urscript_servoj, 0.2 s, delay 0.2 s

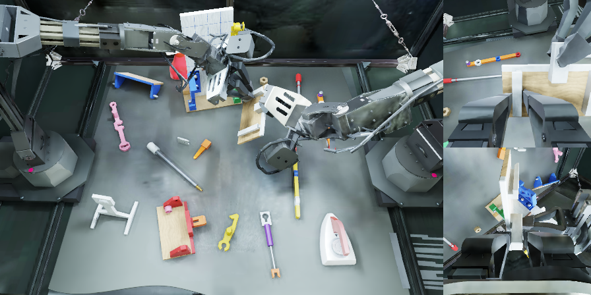R joints 19 -9 26 -57 66 -31, 44 -83 248, 64 49 -60, 4 76 65, 13. L joints 17 6 11 -28 29 45, 103 -49 219, -4 -74 -67, -99 14 -10, 12. Camera -428 0 810, 54 2 -84, 2 -100 -1
servoj([0.3328, -0.1560, 0.4504, -0.9993, 1.1507, -0.5429]) # right
rq_move(200) # right
servoj([0.2917, 0.1057, 0.1910, -0.4908, 0.5117, 0.7843]) # left
rq_move(206) # left

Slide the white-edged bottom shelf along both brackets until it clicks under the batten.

servoj([0.3302, -0.1617, 0.4514, -0.9910, 1.1470, -0.5472]) # right
rq_move(255) # right
servoj([0.2915, 0.1057, 0.1910, -0.4930, 0.5100, 0.7822]) # left
rq_move(139) # left
